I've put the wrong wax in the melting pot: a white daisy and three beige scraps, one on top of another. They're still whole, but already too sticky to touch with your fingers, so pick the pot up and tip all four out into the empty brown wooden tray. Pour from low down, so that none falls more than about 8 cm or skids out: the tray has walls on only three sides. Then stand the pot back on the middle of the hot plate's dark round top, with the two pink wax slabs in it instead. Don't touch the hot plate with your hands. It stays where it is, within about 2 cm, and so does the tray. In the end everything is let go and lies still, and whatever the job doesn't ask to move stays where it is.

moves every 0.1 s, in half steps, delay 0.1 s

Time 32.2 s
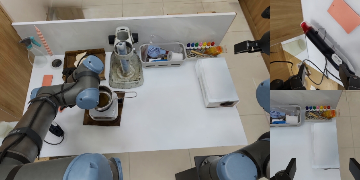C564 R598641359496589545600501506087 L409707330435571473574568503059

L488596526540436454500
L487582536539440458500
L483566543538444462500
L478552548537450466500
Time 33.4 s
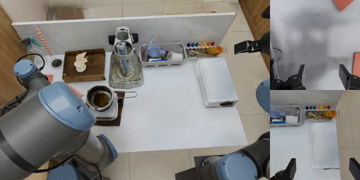C564 R598641359496589545600501506087 L399732347500600500560500580059

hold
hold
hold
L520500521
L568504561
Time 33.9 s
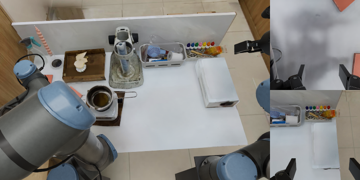C564 R598641359496589545600501506087 L399733347500600500559500581059

L616508598500502500500
L617510588
L567506547
L520502513
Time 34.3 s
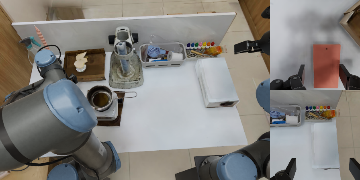C564 R598641359496589545600501506087 L417734362500600500560500580059

hold
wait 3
L500504498500500500506
L500508498500500500506
L500510498500500500506
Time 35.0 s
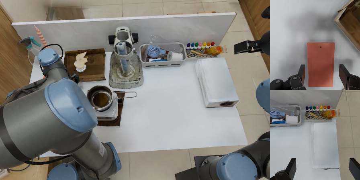C564 R598641359496589545600501506087 L417734362500600500560500580064

L500510498
L500510498
L500510498
L500508498
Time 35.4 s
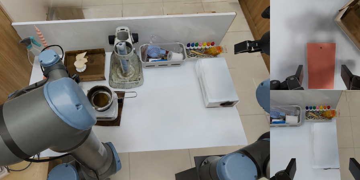C564 R598641359496589545600501506087 L417736362500600500560500580065

L500506498
L500506498
L500508498
L500508498
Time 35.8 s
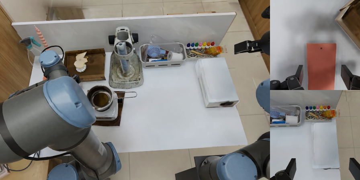C564 R598641359496589545600501506087 L417737362500600500560500580065

L501506496
L501506496
L500506498
L500506500
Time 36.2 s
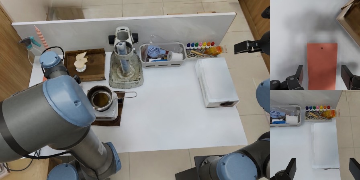C564 R598641359496589545600501506087 L417738362500600500560500580065

L500506498
L500506498
L500506498
hold
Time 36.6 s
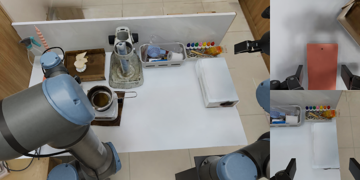C564 R598641359496589545600501506087 L417739362500600500560500580065

hold
hold
hold
L500500498498500500469
L500498498498500500469
